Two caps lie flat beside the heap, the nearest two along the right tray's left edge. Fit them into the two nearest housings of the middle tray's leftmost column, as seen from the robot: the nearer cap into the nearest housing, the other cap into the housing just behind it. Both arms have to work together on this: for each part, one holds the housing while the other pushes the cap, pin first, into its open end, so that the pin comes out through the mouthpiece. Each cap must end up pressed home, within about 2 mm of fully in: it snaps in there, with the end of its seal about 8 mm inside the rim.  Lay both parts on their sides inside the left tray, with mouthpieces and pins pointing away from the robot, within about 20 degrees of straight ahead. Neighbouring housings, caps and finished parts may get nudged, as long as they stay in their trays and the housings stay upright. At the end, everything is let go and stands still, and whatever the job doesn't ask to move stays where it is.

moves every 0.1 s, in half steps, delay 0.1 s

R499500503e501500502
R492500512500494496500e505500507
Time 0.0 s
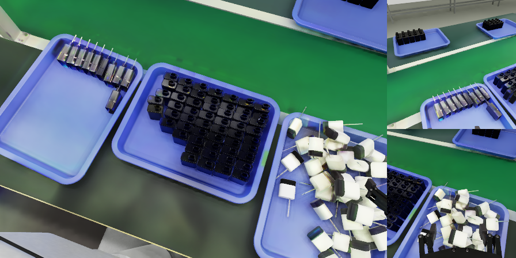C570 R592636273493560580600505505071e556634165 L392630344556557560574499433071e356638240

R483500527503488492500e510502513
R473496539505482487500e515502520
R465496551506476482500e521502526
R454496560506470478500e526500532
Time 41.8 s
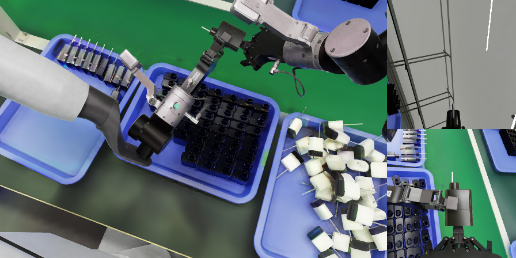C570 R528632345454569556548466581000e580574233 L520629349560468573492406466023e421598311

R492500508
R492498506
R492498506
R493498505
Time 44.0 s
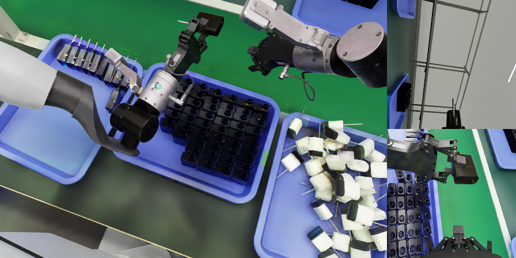C570 R532633343454571554545467583000e581574230 L507630359552492585476403505023e406595312

R510506492498498494500 L480500515479494487490e466522497
R507506491495496493500 L478506514477492486490
R506510489494494492500 L476506514473490483490
R508508492495496493500 L480504510479492487490
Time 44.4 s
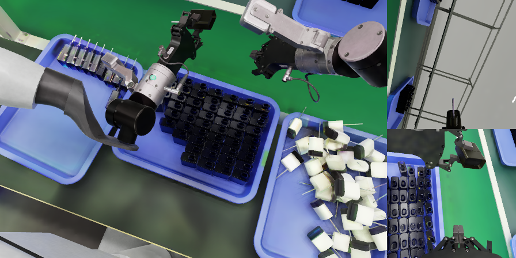C570 R534634341456574551542467584000e581574230 L504631361548500588467407518023e402597312

R508508492495498493500 L479506511481490486490
R510508492494496492500 L475508513475488482490e475534491
R506508493495496493500 L480506510481490486490e476536490
R506508493495496493500 L478508509481488484490
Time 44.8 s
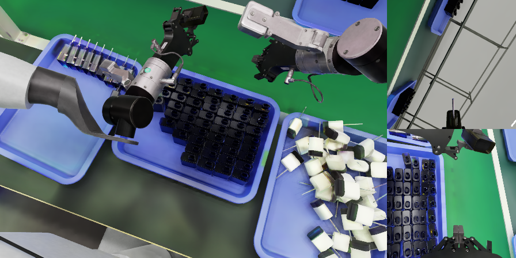C570 R535636339458578547538468587000e580572231 L499631364541509591455415529023e397601311

R507510491494496492500 L474510511477484481490
R506506493497496493500 L478504509483488485490
R506506493497496493500 L480506508483486485490
R507510491494496492500 L473508509477482481490e491538489
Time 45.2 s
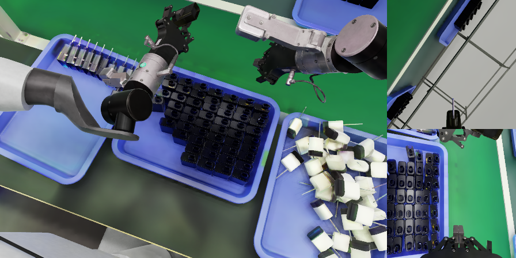C570 R536638337461581543534469589000e580571232 L495633365534517592444425535023e395606309

R506506493495496493500 L483504507483488485490e493538488
R507506495495496493500 L479508507483486485490
R508508492494496492500 L473512507480480482490
R506506493497496493500 L482508503486486486490
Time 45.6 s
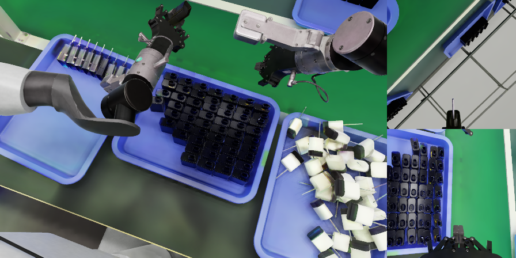C570 R537639336464585539529471591000e579570233 L490634367526526593432437537023e395611308

R506506493497496493500 L482508503486486486490
R507510491494496492500 L474510504480478482490
R504508494495496493500 L482506503486484486490e505536487
R506506493495498493500 L483506501486484486490e524618443
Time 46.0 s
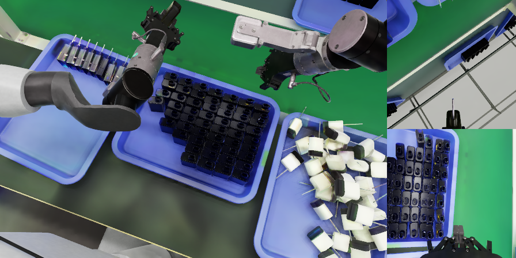C570 R538641335467587536526472592000e578569234 L487634367518533593422447534023e397620303

R509508490494496492500 L474516500480478482490
R506506493495496493500 L475530497478480483490
R506506493495496493500 L472538494476480484490
R508508492494496492500 L471518499481478484490
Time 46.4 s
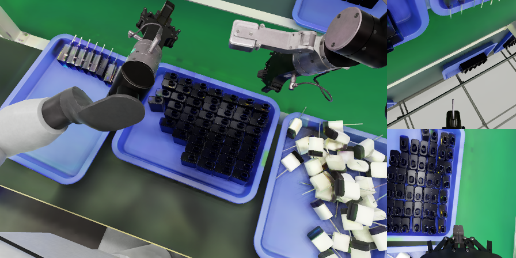C570 R539642333470590532523474594000e577568236 L483635368511540591415456529023e405639292

R506508493497496493500 L481524495481484484490
R506508493497496493500 L479522496481482486490
R506510489494496492500 L471516499481476486490
R505508491495496493500 L482524494487482484490
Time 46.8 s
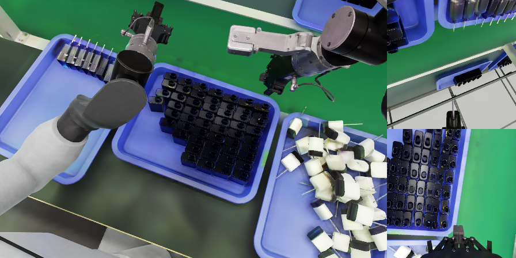C570 R540644331474592528518476595000e576567237 L478637367502550587407470520023e419648279

R505504496 L492518497492492492490
L497508499
L498504501
L496504500
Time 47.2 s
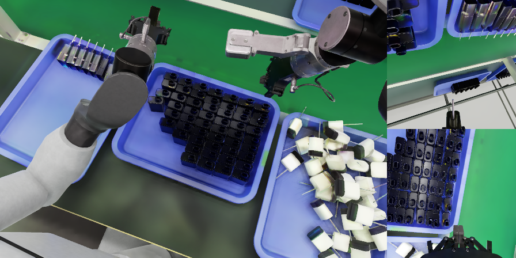C570 R540644331475593527517476596000e576567237 L477639367501552585405474518023e424650275

L496504500
L498504501
hold
hold
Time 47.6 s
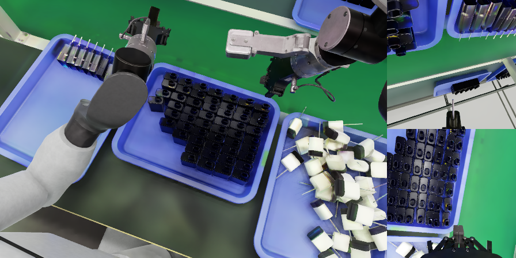C570 R541644331475593527517476596000e576566237 L477639367501552585405474517023e423650275

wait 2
Le496500502
L504502500498500496490e493498505
L510504502498502490490e489498509
L515504505498502484490e481494517
L518502506496502480490e476492521
L522504506495500476490e475490523
